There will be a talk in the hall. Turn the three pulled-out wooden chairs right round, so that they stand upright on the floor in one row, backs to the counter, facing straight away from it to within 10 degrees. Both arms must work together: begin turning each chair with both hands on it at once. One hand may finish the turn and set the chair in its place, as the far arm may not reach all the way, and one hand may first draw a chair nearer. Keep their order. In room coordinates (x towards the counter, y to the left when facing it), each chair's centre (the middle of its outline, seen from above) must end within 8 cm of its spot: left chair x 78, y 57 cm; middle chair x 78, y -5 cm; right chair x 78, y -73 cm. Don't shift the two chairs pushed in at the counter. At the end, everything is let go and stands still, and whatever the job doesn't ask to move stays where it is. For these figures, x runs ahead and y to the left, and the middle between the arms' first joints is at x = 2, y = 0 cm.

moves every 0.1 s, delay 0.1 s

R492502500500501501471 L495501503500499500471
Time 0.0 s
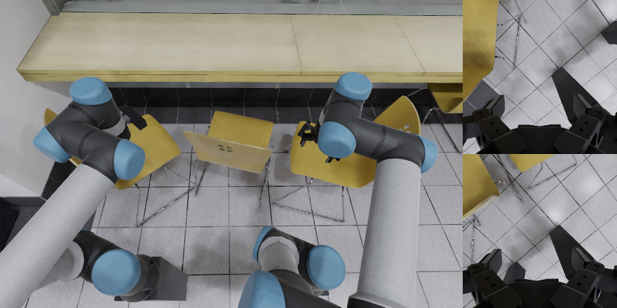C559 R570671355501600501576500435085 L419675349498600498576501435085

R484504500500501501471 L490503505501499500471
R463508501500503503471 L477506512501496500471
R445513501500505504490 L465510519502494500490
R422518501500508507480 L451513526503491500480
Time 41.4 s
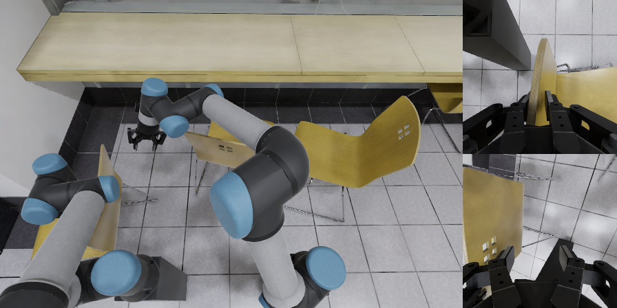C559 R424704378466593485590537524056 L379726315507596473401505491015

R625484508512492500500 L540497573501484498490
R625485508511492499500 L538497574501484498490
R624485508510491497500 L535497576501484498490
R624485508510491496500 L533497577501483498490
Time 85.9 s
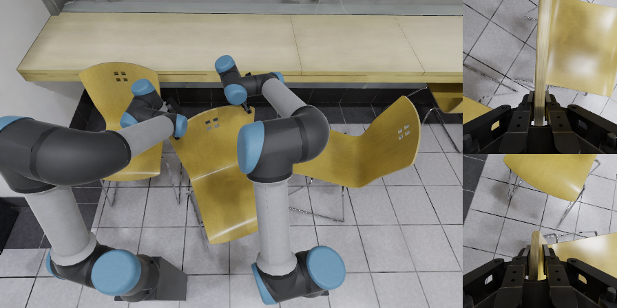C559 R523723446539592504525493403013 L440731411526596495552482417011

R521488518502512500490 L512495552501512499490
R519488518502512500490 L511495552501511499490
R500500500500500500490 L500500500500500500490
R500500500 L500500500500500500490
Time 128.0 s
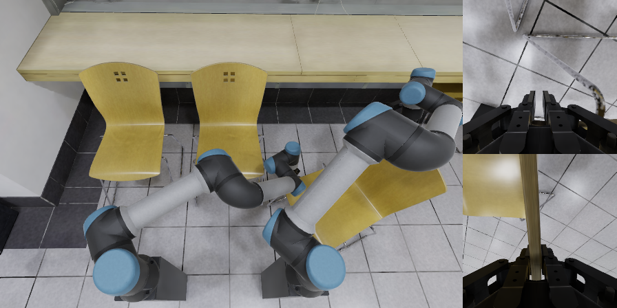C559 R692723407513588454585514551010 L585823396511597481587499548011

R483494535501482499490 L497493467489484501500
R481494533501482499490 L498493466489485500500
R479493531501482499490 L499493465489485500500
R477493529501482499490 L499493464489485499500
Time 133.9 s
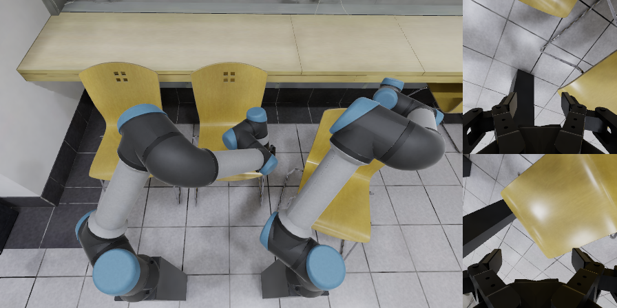C559 R647734397484588455579539548085 L538748383519595474587496548056

R495572408505528492500 L464432515512515500500
R494572408506528490500 L465434515511515500500
R492572408508528488500 L466436515511514500500
R490572408510527486500 L467437515510514500500
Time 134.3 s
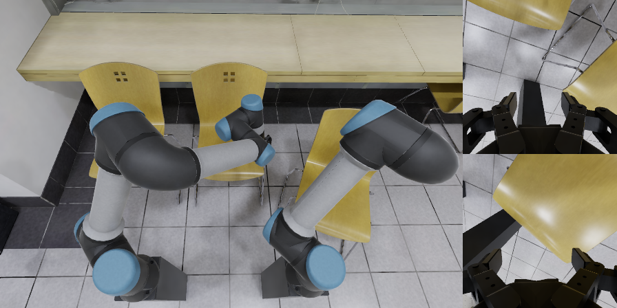C559 R646752375480590462590532529085 L530732387516597481593492536056

R487571408512527485500 L467437515510513500500
R485570408513527484500 L467437515510513500500
R482568409515527484500 L467435516510513499500
R480567409516527484500 L467434516510513499500
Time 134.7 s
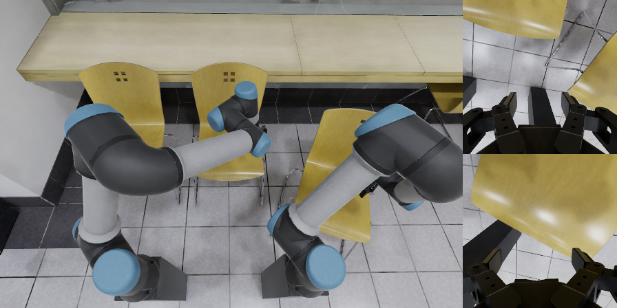C559 R643771353484595475598519511085 L522718391514598487596489524056

R476567410517527484500 L465431517510512499500
R473567411518527484500 L463428518510512499500
R473564421517526486500 L462426518509512500500
R474561429516525488500 L461426518509511500500
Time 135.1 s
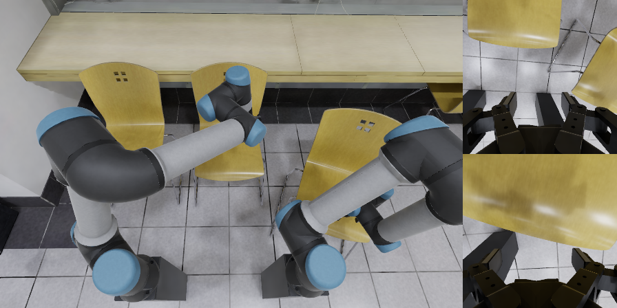C559 R638788332493599490599506490085 L514702395514599494598487513056

R479551447513520491500 L467436516507509500500
R484541463510516494500 L472446513506507500500
R490526478506511496500 L481462509504504499500
R495516488504507498500 L488475505503503499500
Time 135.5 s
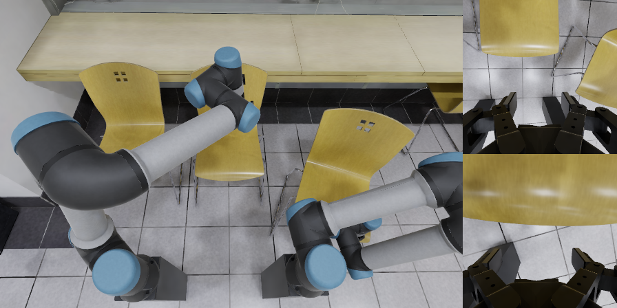C559 R633801318500600502596500474085 L506687399513599498599487505056

R498508494502504499500 L493485503
R499504497 L496491501
L497494500
L498496500
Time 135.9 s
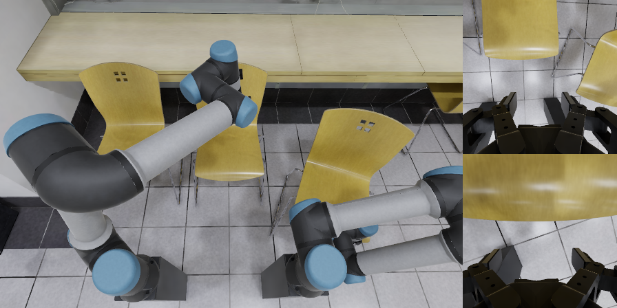C559 R632804316502600504595500470085 L504684400514599500599486503056

L499496500
L499498500
hold
hold
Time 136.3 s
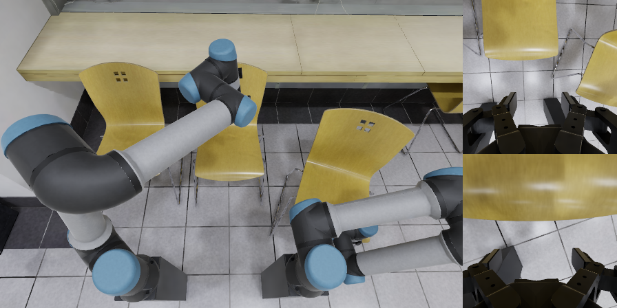C559 R632804316502600505595500469085 L504682400514599500599486502056

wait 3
R501508499
R501516498
R503535495499499500500
R504551491
R505559495
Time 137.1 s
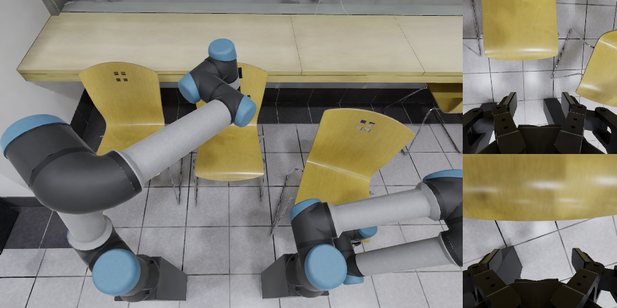C559 R632808315501600505595500469085 L504682400514599500599486502056

R505562501
R506553508
R506544515
R507531518
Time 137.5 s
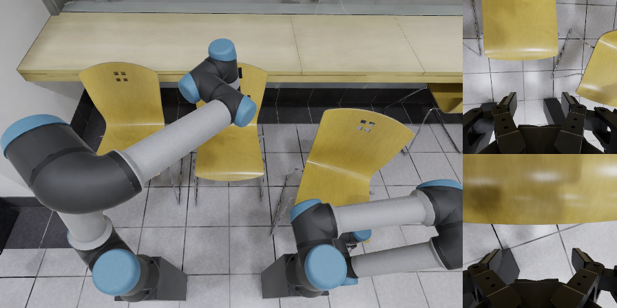C559 R634821315501600504595500470085 L504682400514599500599486502056

R507521520
R508512520
R508507519500499500500
R511504518
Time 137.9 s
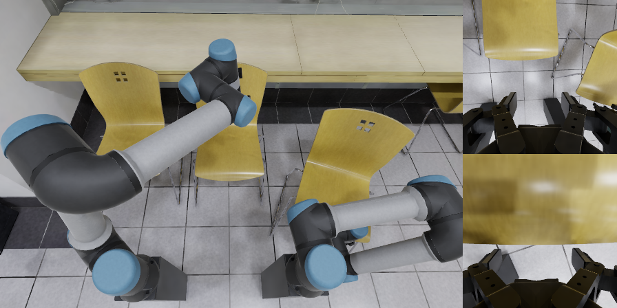C559 R635827320501600504595500470085 L504682400514599500599486502056

R513502518500498500500
R516501519
R518500520500497499500
R520499522500497499500
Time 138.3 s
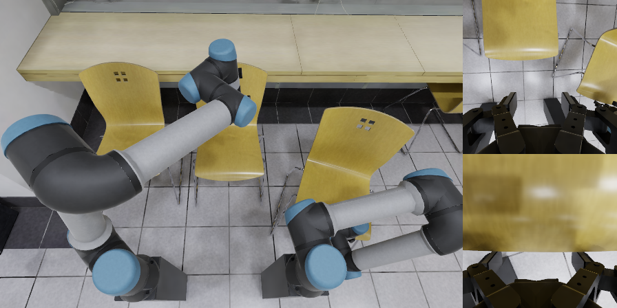C559 R637828324500600504596501471085 L504683400514599500599486502056

R522499524500496499500
R524499527500496499500
R526499529501496499500
R527499532501496499500
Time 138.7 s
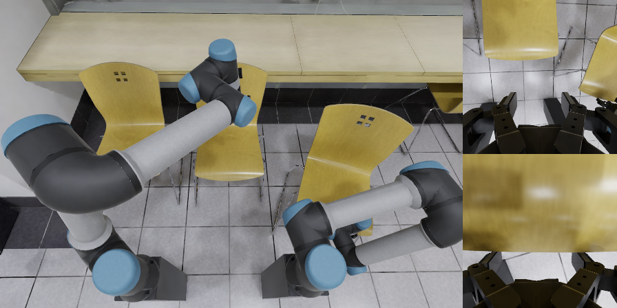C559 R642828328500600503597501474085 L504683400514599500599486502056

R528499534501496499500
R529499536501496499500
R529498537501495499500
R529498537500495499500
